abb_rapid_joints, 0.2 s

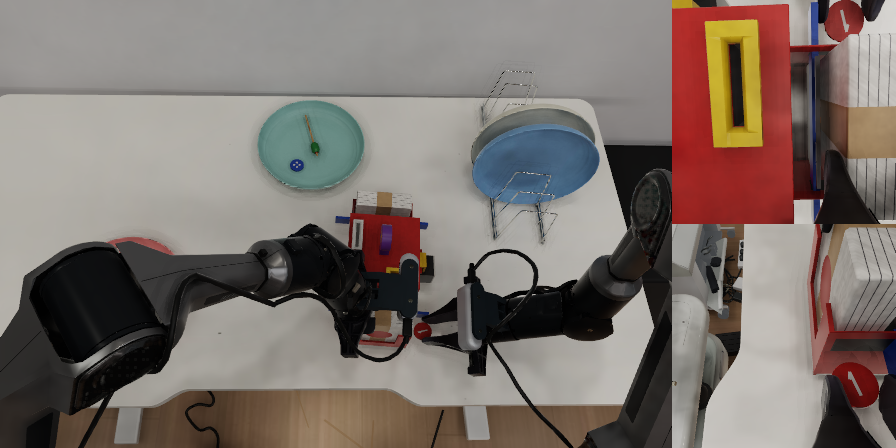R joints -8 130 -29 -87 -53 -12, 213 -163 56, 5 77 -64, 100 -7 0, 27. L joints -53 121 -73 -15 34 53, 223 -60 98, -1 -27 -96, -100 8 -1, 28. Camera -2 1 854, 44 -2 -90, -1 -100 2
T_ROB_R: MoveAbsJ [-8.4,129.7,-29.1,-86.9,-52.6,-11.8], vmax, fine, tool0;
T_ROB_R: g_MoveTo 26.6;
T_ROB_L: MoveAbsJ [-53.5,121.3,-72.5,-15.0,33.7,52.9], vmax, fine, tool0;
T_ROB_L: g_MoveTo 27.9;

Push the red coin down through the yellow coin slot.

T_ROB_R: g_MoveTo 22.0;
T_ROB_L: MoveAbsJ [-53.3,121.8,-72.6,-15.1,33.2,52.6], vmax, fine, tool0;
T_ROB_L: g_MoveTo 16.9;
